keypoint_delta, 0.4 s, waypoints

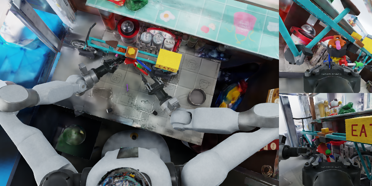R 25 1036 288, -55 17 81, 83 13 54, 32. L -71 1086 386, 83 11 54, 51 -54 -67, 4. Camera 1182, 0 98 18, 100 0 0

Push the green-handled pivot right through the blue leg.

R481504524507502504499500498 L500500500498502503502498497
